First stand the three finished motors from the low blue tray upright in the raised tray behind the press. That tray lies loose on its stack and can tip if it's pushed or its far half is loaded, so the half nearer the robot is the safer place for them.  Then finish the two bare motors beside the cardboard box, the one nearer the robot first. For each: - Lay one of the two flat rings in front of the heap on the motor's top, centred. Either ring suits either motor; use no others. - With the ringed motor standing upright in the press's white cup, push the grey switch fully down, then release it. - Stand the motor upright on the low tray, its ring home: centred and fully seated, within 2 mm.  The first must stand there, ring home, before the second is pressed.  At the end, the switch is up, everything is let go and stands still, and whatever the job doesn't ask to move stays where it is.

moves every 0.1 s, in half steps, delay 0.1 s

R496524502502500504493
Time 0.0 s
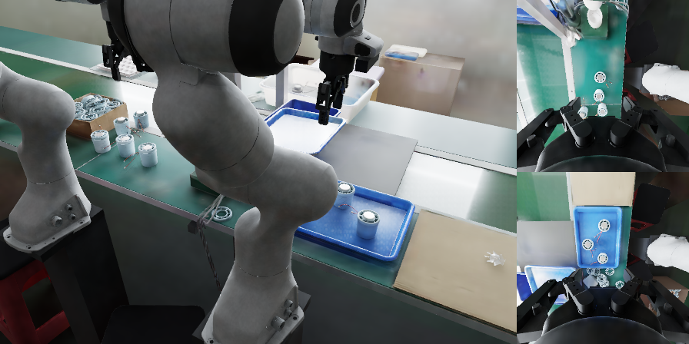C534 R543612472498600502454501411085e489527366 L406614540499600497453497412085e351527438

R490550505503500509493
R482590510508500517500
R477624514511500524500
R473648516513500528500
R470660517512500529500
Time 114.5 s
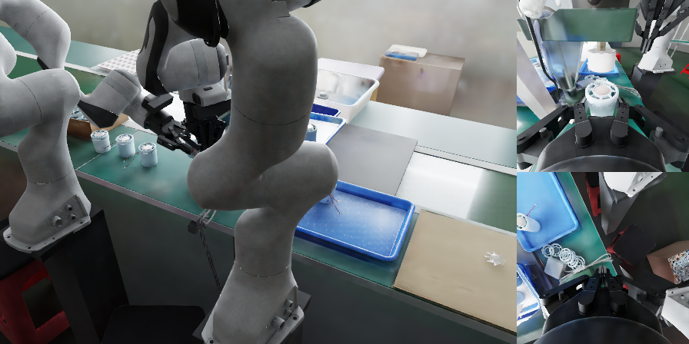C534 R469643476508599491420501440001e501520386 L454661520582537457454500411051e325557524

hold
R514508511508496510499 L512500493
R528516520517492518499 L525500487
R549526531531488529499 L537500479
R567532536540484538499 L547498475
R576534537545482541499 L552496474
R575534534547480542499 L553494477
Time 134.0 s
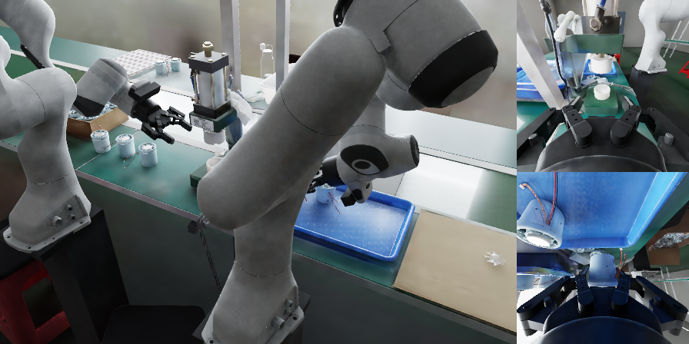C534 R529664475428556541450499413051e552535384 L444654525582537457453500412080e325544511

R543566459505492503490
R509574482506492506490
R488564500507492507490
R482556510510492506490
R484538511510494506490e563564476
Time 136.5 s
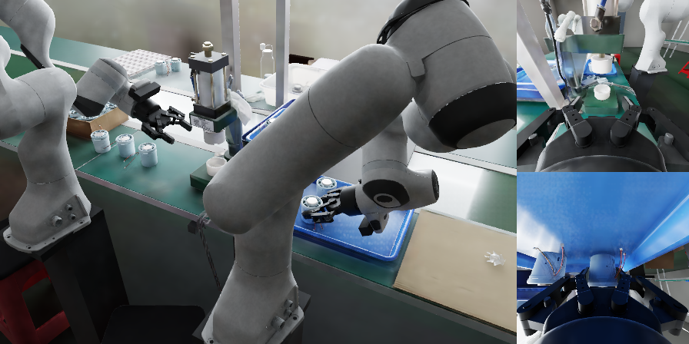C534 R535679470426554540452500412051e564546382 L444654526582537457453500411080e325544511

R498498499498498499529
R497498498500500500522
R503478495500500500513
R508456491500500500505
R516428486
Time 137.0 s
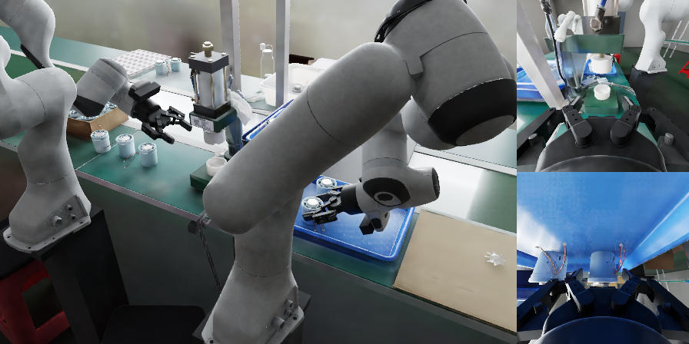C534 R535677470426555540453500412080e561543381 L444654526582537457453500411080e325544511

R522410481
R524408482492502490500
R522414484489502481500
R518426490480500468500e341400540
R514438490473498461500e347420523
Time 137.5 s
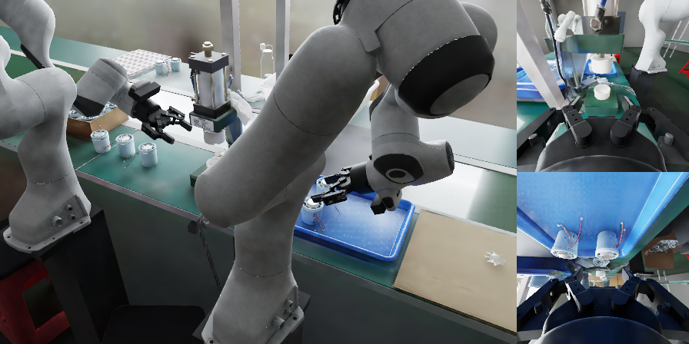C534 R541660470431560539452503412080e544532379 L444654526582537457453500411080e325544511

R515446495468500453500
R521444504468502446500e379468463
R531440511470502440500e395484445
R539434520474504436500e407494438
R535432527485506445500
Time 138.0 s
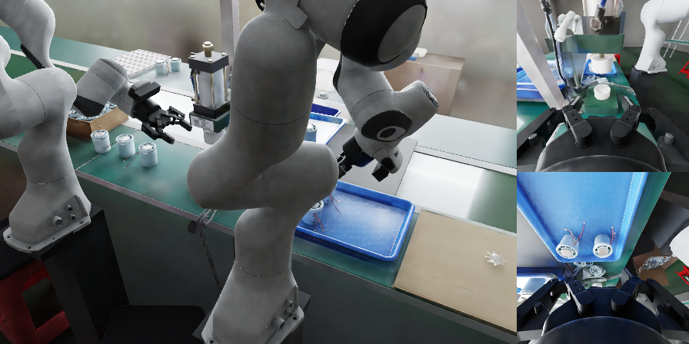C534 R542652468452586518456494411080e524523381 L444654526582537457453500411080e325544511

R529436528495506456500
R522452521504506472500
R518464516508504484500
R515474514511504490500
R515478514512504493500
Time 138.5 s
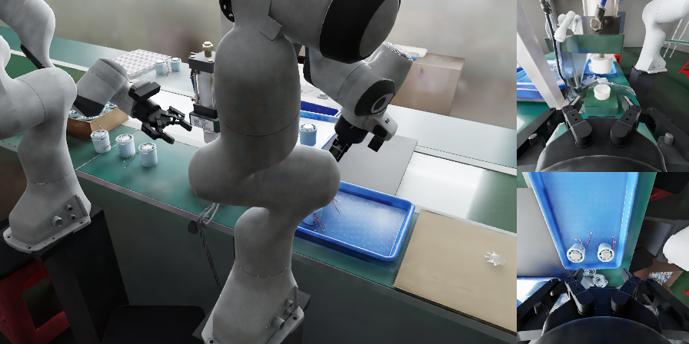C534 R544647470467594511454494411080e516522377 L444654526582537457453500411080e325544511

R514478516513502494500
R514476516513502494500
R510478514512502496500
R505482508508500498500
R500490504
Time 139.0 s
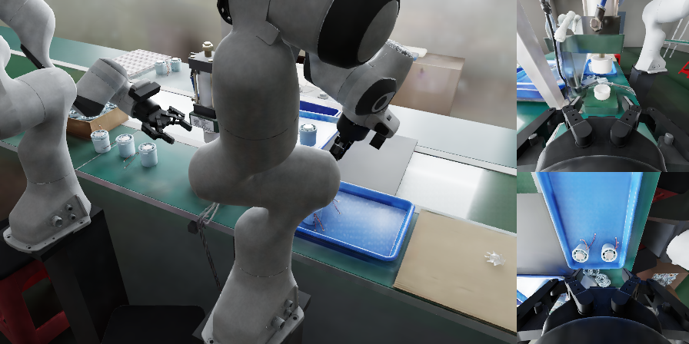C534 R546645472470594516453499412080e515523375 L444654526582537457453500411080e325544511

hold
hold
R501506498
R503506499
R503504499
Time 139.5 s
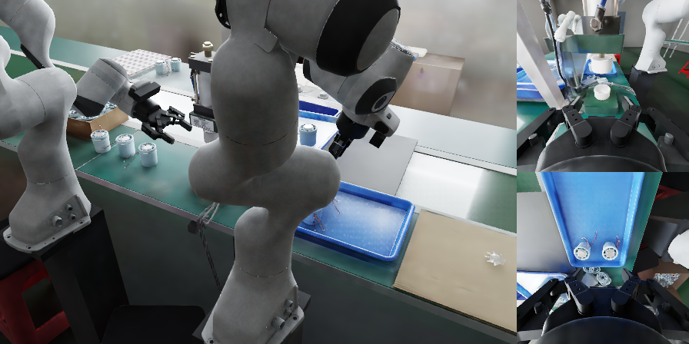C534 R545644472470594517453500412080e515523373 L444654526582537457453500411080e325544511

R504504500
R504504500
R504504500
R504504500
R503502502
R503502502
hold
R502498504
R502496504
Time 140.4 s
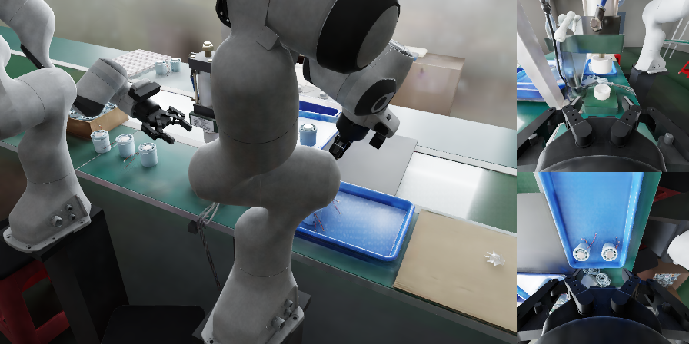C534 R546645471470594516453500412080e515523373 L444654526582537457453500411080e325544511

R502496504
hold
hold
hold
hold
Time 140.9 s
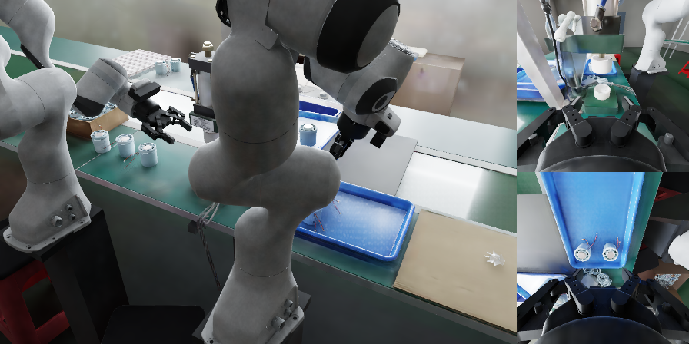C534 R546644472470594516453500412080e515523374 L444654526582537457453500411080e325544511

hold
hold
hold
hold
hold
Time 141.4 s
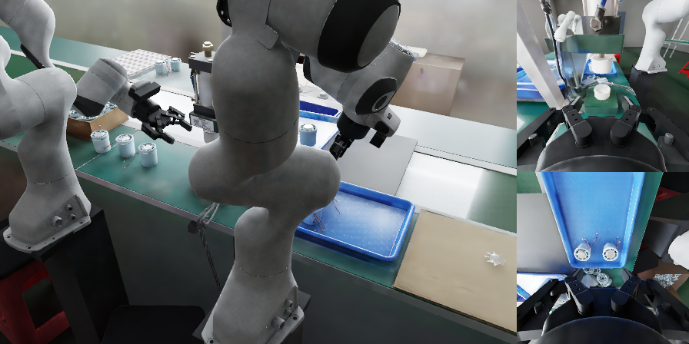C534 R546645472470594516453500412080e515523374 L444654526582537457453500411080e325544511

hold
hold
hold
hold
hold
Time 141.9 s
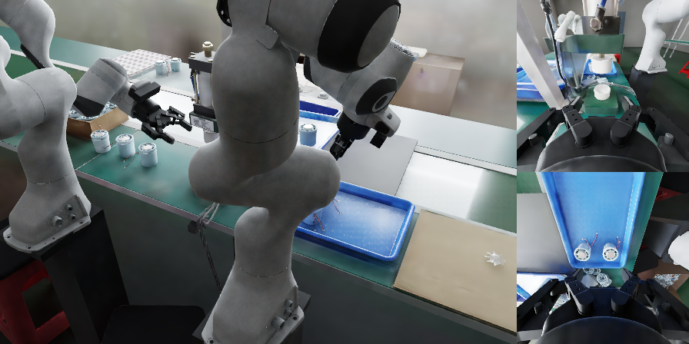C534 R546645472470594516453500412080e515523374 L444654526582537457453500411080e325544511

done
